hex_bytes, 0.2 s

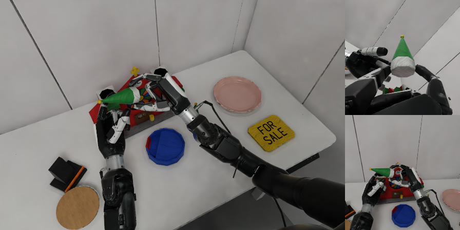R -107 504 445, -95 -4 -30, -21 -63 74, 43, tips -9 117 178, -8 183 179, -9 118 108, -35 125 113, -59 129 105. L -147 510 419, 49 -77 40, -62 1 78, 60, tips 10 108 183, 10 192 180, 12 122 112, 39 125 116, 64 129 106. Camera 789, 0 80 60, 100 0 0

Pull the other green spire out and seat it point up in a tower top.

800800800800800800C8780080080080080080080080080080080080080080080080B7ED8A27E681781E6DE800800800800800800800800800800800800800800800
